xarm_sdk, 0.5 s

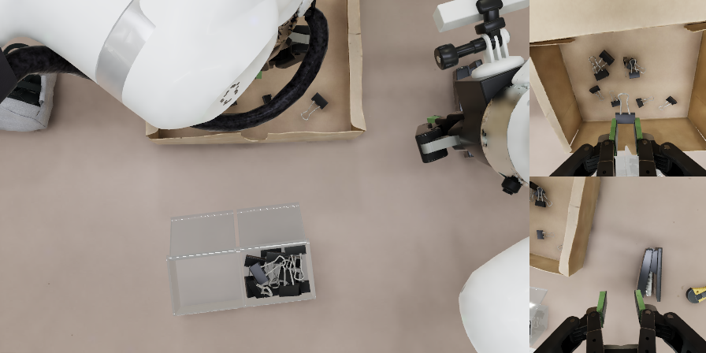R 440 -216 129, 16 6 -98, 33 -94 0, 36. L 501 3 104, -11 2 -99, 0 -100 -2, 24. Camera 362 -8 805, 3 -1 -100, 0 -100 1
right.set_servo_cartesian([440.3, -216.1, 128.8, -179.9, -10.0, 19.4])
right.set_gripper_position(373)
left.set_servo_cartesian([501.4, 3.5, 104.1, -178.7, 6.1, 0.2])
left.set_gripper_position(250)

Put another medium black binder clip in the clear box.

right.set_servo_cartesian([440.3, -216.0, 128.9, -179.9, -10.0, 19.4])
right.set_gripper_position(366)
left.set_servo_cartesian([469.3, -7.2, 115.8, -180.0, -5.8, 1.2])
left.set_gripper_position(0)
